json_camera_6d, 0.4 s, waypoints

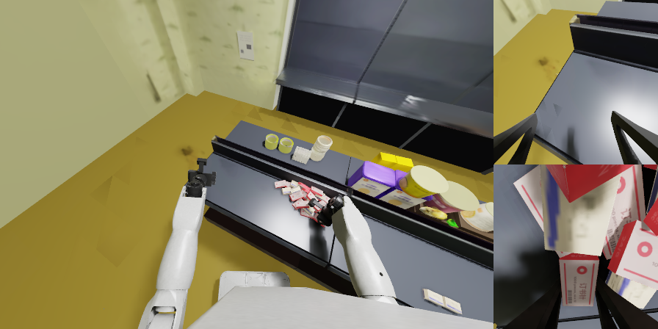R 407 301 861, -5 60 80, 68 -57 47, 38. L -227 46 847, -6 -29 96, 99 11 10, 89. Base. Camera 896, 0 -58 -82
{"right": {"position": [0.407, 0.301, 0.861], "rotation": [-0.736, -0.560, 0.380, 0.675, -0.570, 0.468], "gripper": 0.038}, "left": {"position": [-0.227, 0.046, 0.847], "rotation": [0.130, -0.951, -0.281, 0.990, 0.107, 0.095], "gripper": 0.089}, "base": [0.000, 0.000, 0.000]}

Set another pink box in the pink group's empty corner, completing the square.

{"right": {"position": [0.404, 0.265, 0.806], "rotation": [-0.837, -0.444, 0.321, 0.547, -0.676, 0.494], "gripper": 0.035}, "left": {"position": [-0.227, 0.046, 0.847], "rotation": [0.129, -0.951, -0.281, 0.990, 0.107, 0.095], "gripper": 0.089}, "base": [0.000, 0.000, 0.000]}
